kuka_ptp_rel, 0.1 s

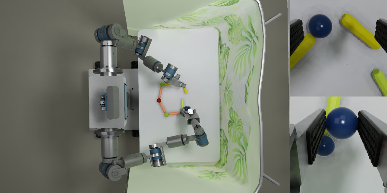R joints 152 -95 -103 -50 30 108 -76, 504 -64 82, -4 34 -94, 99 14 1, 33. L joints 46 94 119 92 -8 -113 91, 459 126 72, 37 0 -93, 78 -54 31, 74. Camera 163 26 1991, 2 0 -100, 100 -2 2

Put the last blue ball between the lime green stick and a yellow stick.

R: GRIP(22.5)
L: PTP_REL {A1 -0.09, A2 0.01, A3 -0.36, A4 -0.48, A5 -0.29, A6 0.27, A7 -4.62}
L: GRIP(75.3)
